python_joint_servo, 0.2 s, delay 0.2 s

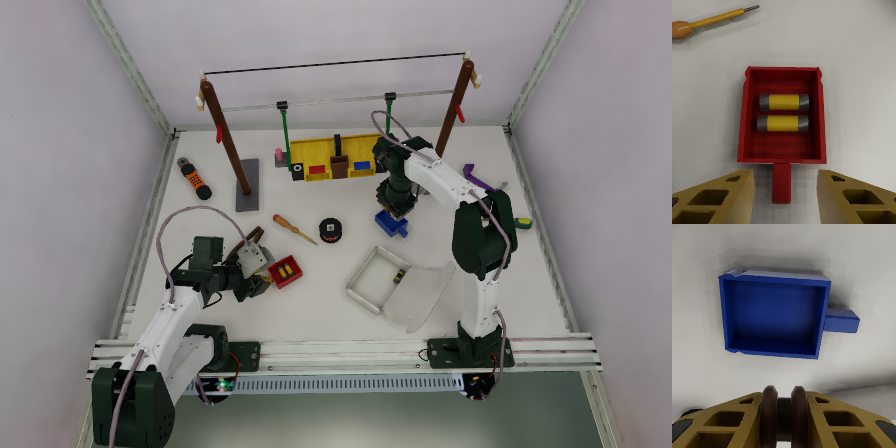R joints 25 114 97 -72 -1 75, 349 -138 96, 1 2 -100, -76 -65 -2, 17. L joints -5 49 22 -35 33 44, 186 199 66, 35 -58 -73, -85 -52 2, 31. Camera -172 10 950, 50 0 -87, -1 -100 -1
right.servo_j([0.443, 1.994, 1.701, -1.254, -0.016, 1.305])
right.gripper.move(0.017)
left.servo_j([-0.090, 0.862, 0.392, -0.605, 0.578, 0.770])
left.gripper.move(0.031)

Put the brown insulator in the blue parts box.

right.servo_j([0.397, 2.097, 1.855, -1.331, -0.014, 1.310])
right.gripper.move(0.000)
left.gripper.move(0.032)
